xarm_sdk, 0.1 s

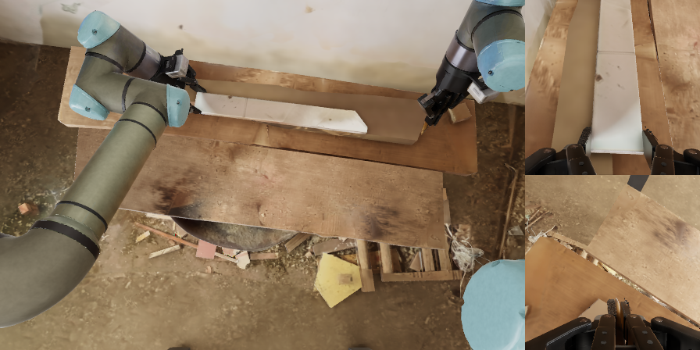R 695 -358 146, -31 2 -95, -39 91 15, 8. L 778 194 61, -7 -51 -86, -99 11 1, 55. Camera 336 25 973, 26 0 -97, 0 -100 0
right.set_servo_cartesian([694.9, -358.2, 146.0, 170.9, -16.0, -154.3])
right.set_gripper_position(76)
left.set_servo_cartesian([778.5, 194.5, 61.1, 179.4, -30.8, -96.1])
left.set_gripper_position(532)

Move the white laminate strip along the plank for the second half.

right.set_servo_cartesian([690.2, -351.5, 147.8, 172.1, -17.1, -152.7])
right.set_gripper_position(0)
left.set_servo_cartesian([780.5, 207.5, 62.8, 179.6, -30.9, -96.3])
left.set_gripper_position(133)
